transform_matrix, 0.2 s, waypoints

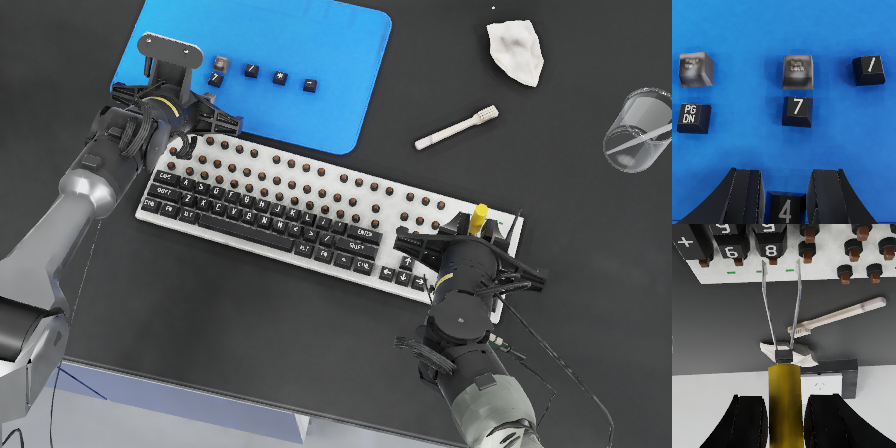R 477 -120 115, 80 -7 -59, 8 100 0, 13. L 606 255 47, 67 -2 -74, -8 -100 -5, 16. Camera 114 -38 990, 36 8 -93, 21 -98 0
right matrix: -0.592 0.083 0.801 0.477 0.050 0.997 -0.066 -0.120 -0.804 0.001 -0.594 0.115; gripper: 0.013
left matrix: 0.734 -0.084 0.674 0.606 -0.093 -0.995 -0.023 0.255 0.673 -0.045 -0.738 0.047; gripper: 0.016

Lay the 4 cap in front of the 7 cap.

right matrix: -0.592 0.083 0.802 0.477 0.050 0.997 -0.066 -0.120 -0.804 0.001 -0.594 0.115; gripper: 0.000
left matrix: 0.676 -0.073 0.733 0.618 -0.051 -0.997 -0.052 0.250 0.735 -0.003 -0.678 0.069; gripper: 0.000
